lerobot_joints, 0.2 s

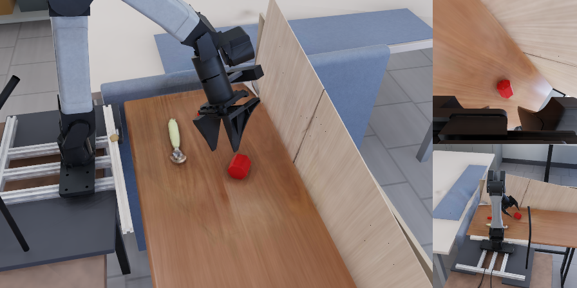R joints 10 99 55 -33 27 -32, 305 -48 71, 28 -42 -86, 55 -67 50, 66. Camera 170 -684 705, 13 71 -70, 98 -19 0
{"j1.pos": 9.7, "j2.pos": 98.9, "j3.pos": 55.1, "j4.pos": -32.6, "j5.pos": 27.4, "j6.pos": -32.1, "grip.pos": 89}

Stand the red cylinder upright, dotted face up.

{"j1.pos": 12.8, "j2.pos": 101.5, "j3.pos": 58.4, "j4.pos": -35.7, "j5.pos": 32.3, "j6.pos": -39.1, "grip.pos": 89}
